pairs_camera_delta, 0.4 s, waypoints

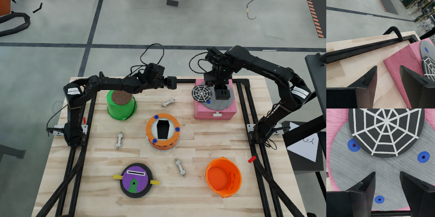R 270 -96 886, -1 44 90, 2 -90 44, 31. L 51 -147 947, 76 -17 63, 65 17 -74, 29. Camera 919, -2 -44 -90

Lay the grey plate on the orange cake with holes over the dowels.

R: position x=+0 y=+0 z=+0 grip=-1 | L: position x=+55 y=+38 z=-19 rotation rx=-13.7 ry=+20.6 rz=-13.3 grip=+1
